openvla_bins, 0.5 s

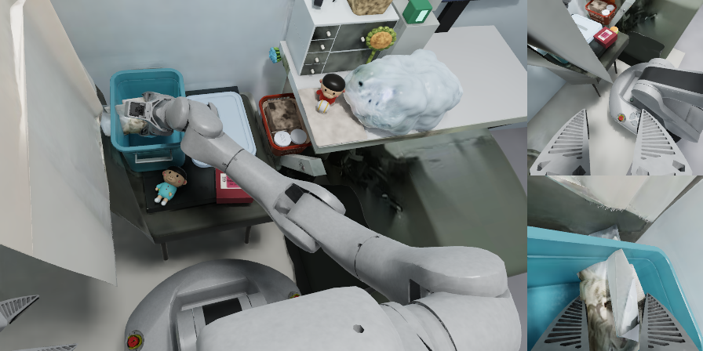R -338 -173 1052, -56 -14 81, 13 -99 -8, 96. L -336 235 579, 20 8 98, 71 67 -20, 90. Camera 982, 14 -45 -88

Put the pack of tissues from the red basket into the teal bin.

127 135 142 127 127 125 184 131 132 131 127 131 123 179
